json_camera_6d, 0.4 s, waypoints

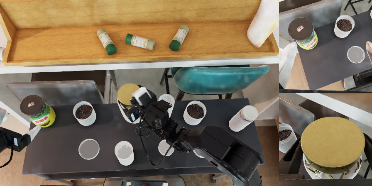R -33 9 817, -61 -56 57, 77 -59 24, 86. L -343 84 674, 25 -44 86, 95 27 -14, 99. Camera 776, -1 -45 -89
{"right": {"position": [-0.033, 0.009, 0.817], "rotation": [-0.198, -0.586, -0.786, 0.771, -0.588, 0.244], "gripper": 0.086}, "left": {"position": [-0.343, 0.084, 0.674], "rotation": [0.170, -0.855, -0.489, 0.953, 0.270, -0.140], "gripper": 0.099}}

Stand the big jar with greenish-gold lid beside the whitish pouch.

{"right": {"position": [0.022, -0.087, 0.699], "rotation": [-0.083, -0.590, -0.804, 0.828, -0.489, 0.274], "gripper": 0.045}, "left": {"position": [-0.342, 0.084, 0.675], "rotation": [0.171, -0.855, -0.489, 0.952, 0.270, -0.141], "gripper": 0.100}}
